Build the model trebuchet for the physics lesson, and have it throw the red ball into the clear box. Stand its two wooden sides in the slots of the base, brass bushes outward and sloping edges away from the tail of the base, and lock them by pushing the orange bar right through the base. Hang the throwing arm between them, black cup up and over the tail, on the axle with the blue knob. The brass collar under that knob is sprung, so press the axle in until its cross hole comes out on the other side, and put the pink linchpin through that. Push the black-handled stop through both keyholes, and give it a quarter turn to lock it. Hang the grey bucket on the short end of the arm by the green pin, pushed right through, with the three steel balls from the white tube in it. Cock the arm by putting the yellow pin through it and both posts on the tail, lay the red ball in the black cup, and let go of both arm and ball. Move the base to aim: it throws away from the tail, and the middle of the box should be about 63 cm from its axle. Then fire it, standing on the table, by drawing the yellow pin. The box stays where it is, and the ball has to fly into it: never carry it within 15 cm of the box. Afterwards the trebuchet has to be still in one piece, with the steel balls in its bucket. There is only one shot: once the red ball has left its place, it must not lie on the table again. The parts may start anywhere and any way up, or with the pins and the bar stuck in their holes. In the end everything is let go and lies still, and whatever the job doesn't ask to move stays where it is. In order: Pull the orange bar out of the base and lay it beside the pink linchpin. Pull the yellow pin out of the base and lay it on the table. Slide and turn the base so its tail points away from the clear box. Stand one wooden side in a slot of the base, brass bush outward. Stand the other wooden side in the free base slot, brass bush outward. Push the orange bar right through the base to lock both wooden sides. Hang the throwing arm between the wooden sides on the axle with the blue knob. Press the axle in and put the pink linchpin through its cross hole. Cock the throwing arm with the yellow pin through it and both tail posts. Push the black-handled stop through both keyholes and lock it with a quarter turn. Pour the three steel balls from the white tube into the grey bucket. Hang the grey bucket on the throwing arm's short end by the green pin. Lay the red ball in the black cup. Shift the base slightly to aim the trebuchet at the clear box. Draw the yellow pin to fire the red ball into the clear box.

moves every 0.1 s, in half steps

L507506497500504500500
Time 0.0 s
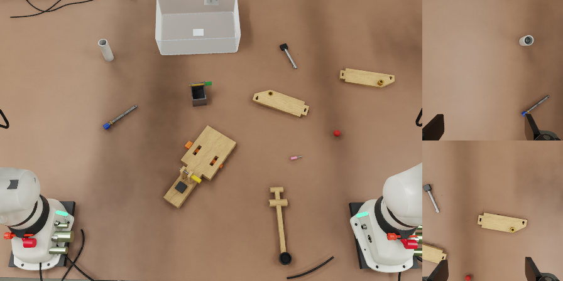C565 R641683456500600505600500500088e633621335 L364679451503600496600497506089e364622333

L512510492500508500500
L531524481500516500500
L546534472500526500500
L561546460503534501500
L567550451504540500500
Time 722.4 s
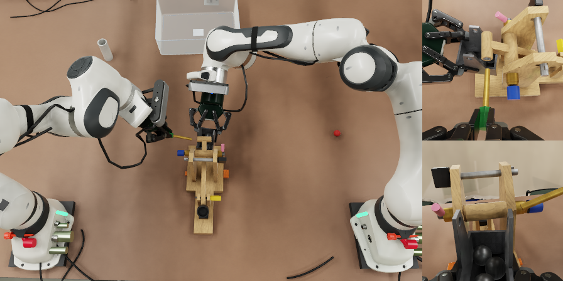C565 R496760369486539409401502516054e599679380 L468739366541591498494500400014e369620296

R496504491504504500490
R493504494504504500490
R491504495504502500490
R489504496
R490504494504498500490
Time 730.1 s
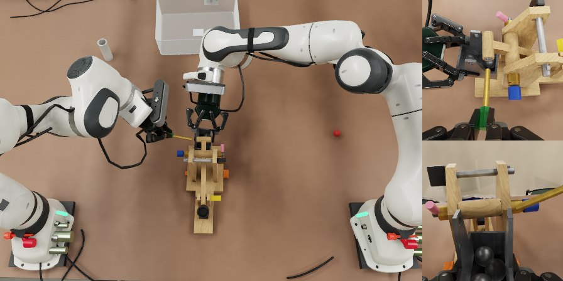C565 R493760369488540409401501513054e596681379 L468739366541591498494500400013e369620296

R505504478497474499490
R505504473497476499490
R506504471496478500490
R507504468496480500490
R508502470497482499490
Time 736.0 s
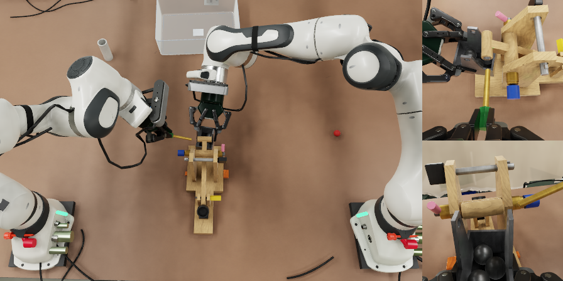C565 R495760370485545412402503518054e599675379 L468739366541591498494500400013e369620296

R497502488
R495500489
R494500492
R492500493498496501490
R494500492498492501490
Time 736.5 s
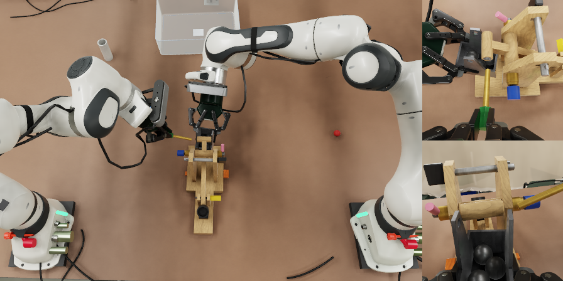C565 R494760369485545412402502518054e599675379 L468739366541591498494500400013e369620296

R493500490498488501490
R497502488498484501490
R500502487498480501490
R500502482498478501490
R501502479496476502490
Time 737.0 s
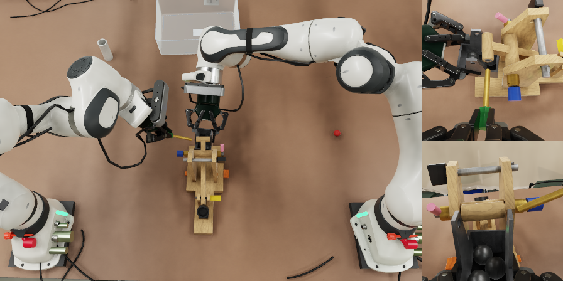C565 R494760368491545411401503511054e595677378 L468739366541591498494500400013e369620296

R503504479496478502490
R504506485498480501490
R505508491498486501490
R506508495499488503490
R506508499499492503490
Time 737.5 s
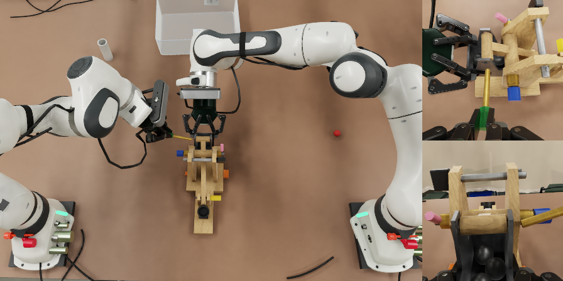C565 R494759364498544410400503504054e592679377 L468739366541591498494500400013e369620296

R507508501499494503490
R507508501499494503490
R507508501499494503490
R507508501499494503490
R507508501498494501490
R505508502
R505504502
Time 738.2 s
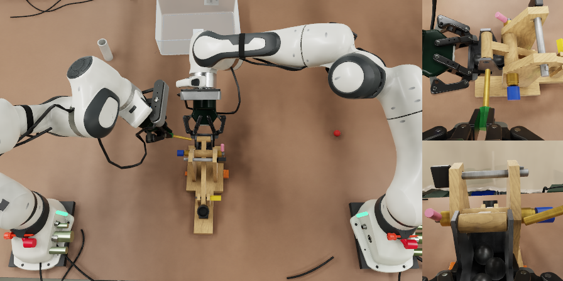C565 R494761364500544410400503502054e591680377 L468739366541591498494500400013e369620296

hold
R503498501
R501496502
R503496501
hold
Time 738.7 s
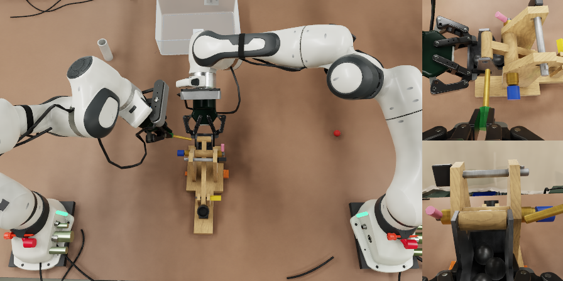C565 R494761364500544410400502501054e591682377 L468739366541591498494500400013e369620296

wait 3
R503498496
R501496493
R501496493
R502498495
R502498495
R505500496
R503500496
R503498496
hold
hold
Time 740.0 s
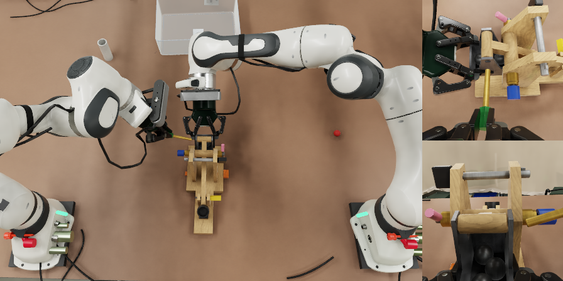C565 R494761363501543410400502500054e591682377 L468739366541591498494500400013e369620296

hold
hold
hold
hold
R496502500
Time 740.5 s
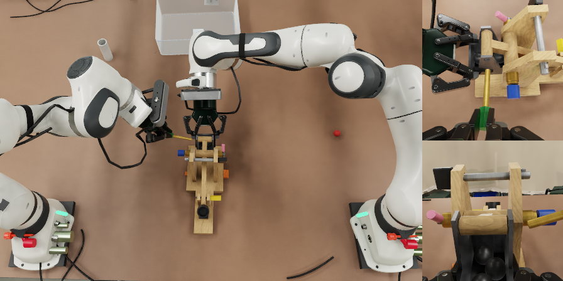C565 R495760364501544410400502500054e591681377 L468739366541591498494500400013e369620296

R496502500
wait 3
L504500500499498498490
L509498500
L513498499500496496490
L515498499502496495490
L515498499502496495490
L512500501
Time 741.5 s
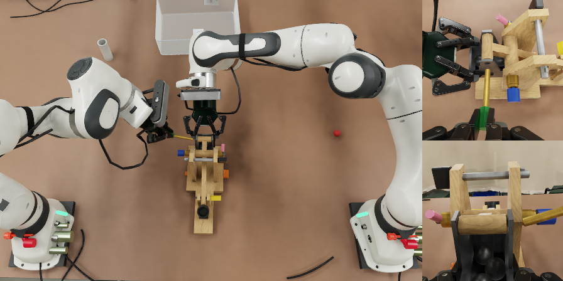C565 R495760364501544410400502501054e591681377 L469739366542591498495500400013e369620296

L509500500
L507502501
L507502501
L507502501
L504502500
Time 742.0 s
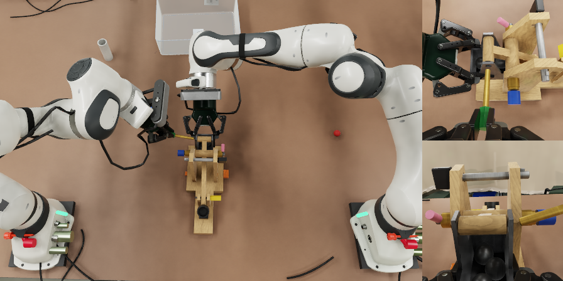C565 R494760364500544410400502501054e591681377 L470738366542591499496501400013e369620296

L503504501
L503504501
L501504502
hold
hold
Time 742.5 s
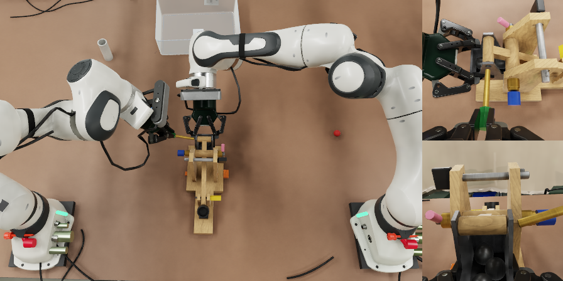C565 R494760364500544410400502501054e591681377 L470739366543590499497501400013e369620296

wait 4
L505498502
L507496501
L512496501
L513496500
L515498499
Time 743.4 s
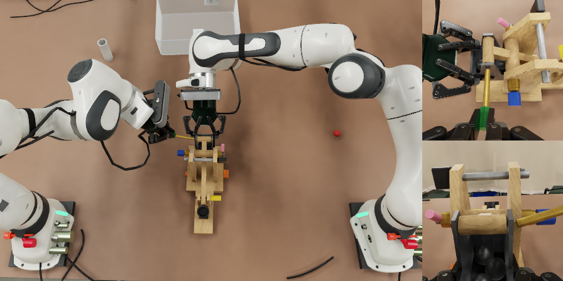C565 R494760364500544410400502501054e591681377 L470739366543590499496501400013e369620297

L515498499
L513500500
L513498499
L511498499
L511498499
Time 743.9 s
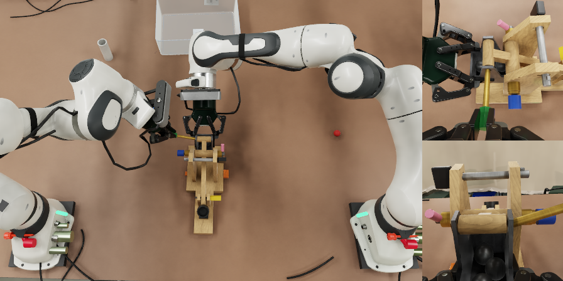C565 R494760364500544410400502501054e591681377 L471739366543590499496501400013e370620297

L508498498
L508498498
L506498499
L504498500
hold
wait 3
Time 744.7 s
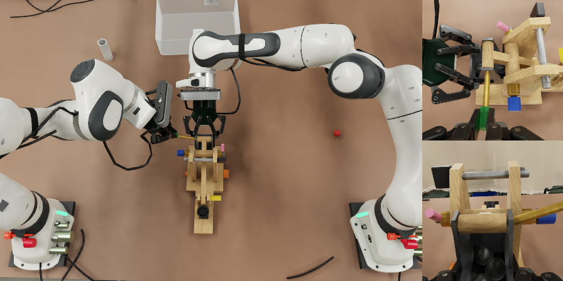C565 R494760364500544410400502501054e591681377 L472739365543590499496501400013e370620298

hold
hold
L504496503
L506496504
L504494500
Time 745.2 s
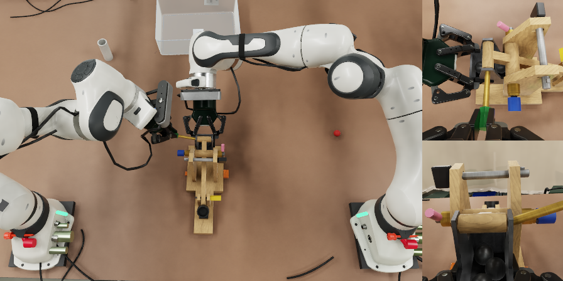C565 R494760364500544410400503501054e591681377 L472739365543591499496501400013e370620298

L505492497
L505492497
L506490499
L505492502499500494490
L504496505498500490490
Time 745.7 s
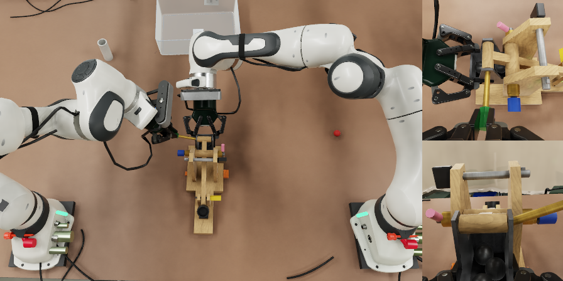C565 R495760364501544410400503501054e591681377 L472739365542591499496501400013e370620298

L504502503497500479490
L503510501497502470490
L500518500500502462490
R497498499 L499524498502502462490
R495498498 L501526497503502463490
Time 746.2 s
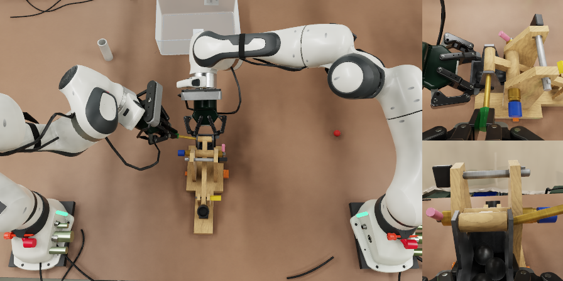C565 R495761364501544410400503500054e591681377 L472740366557582497497499400013e369620301

R495496498 L503526496504502465490
R495496498 L503520496503502474490
R494494496 L505518496502502477490
R494494496 L506516495500502476490
R494494496 L506512495501504478490
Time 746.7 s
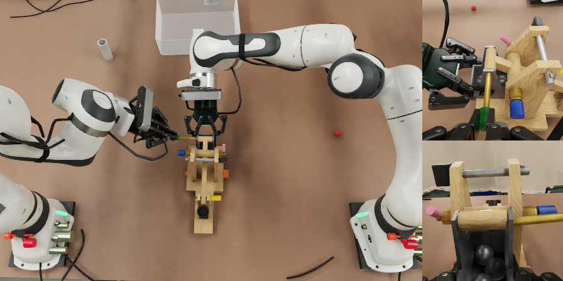C565 R495761364501544410400503501054e591681377 L472744366570572498498500400014e371619305

R494494496 L505506496500504487490
R494494496 L503502496501504493490
R494494496 L505496496501502497490
R494494496 L507496497
R494494496 L507496497
R494494496 L507496497
R494494496 L507496497
R494494496 L507496497
R494494496 L507496497
R494494496 L507496497
R494494496 L507496497
R494494496 L507496497
R494494496 L507496497
R494494496 L507496497
R494494496 L507496497
R494494496 L507496497
R494494496 L507494497
R496496497 L503492496501502502490
R501496497499502503490 L496490497500502504490
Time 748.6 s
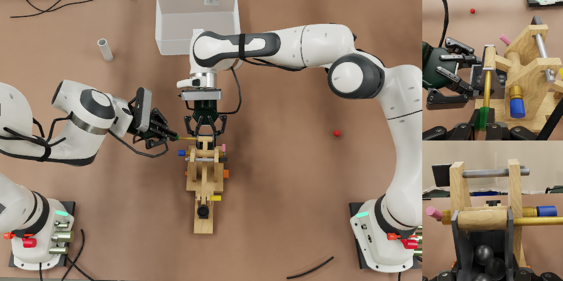C565 R495761364501544410400503500054e591681377 L472745366571570498497500400013e371619307

R501496497 L496490497
R501496497 L496492497
R501496497 L499492498
R500496500 L504494498
R500496500 L504492498
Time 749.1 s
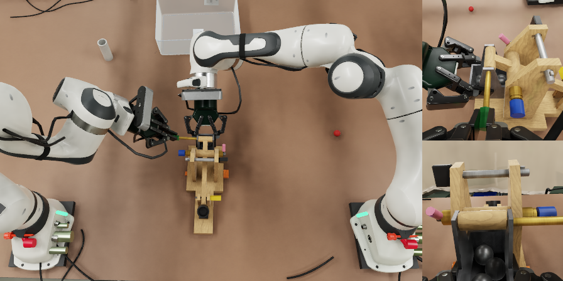C565 R495761364500543410400502501054e592681377 L472745366570572497496499400013e371619307

R500494500 L505492497
R501496497 L506492495
R501496497 L508492494
R500496496 L508494494
R500498496 L509496491
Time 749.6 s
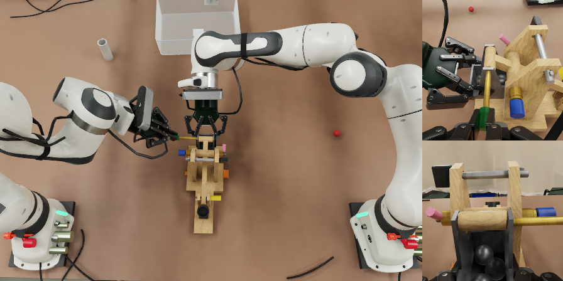C565 R495761364499543410400501501054e593681378 L472744366570572497496499400013e371619307

R500500496 L510498493
R499502498 L510498493
R499500498 L511496495
R500498500 L512496497
L512496497
L512496497
L512496497
L512496497
L512496497
L512496497
L512496497
L512496497
L512496497
L512496497
L512496497
L512496497
L512496497
L512496497
L507498497
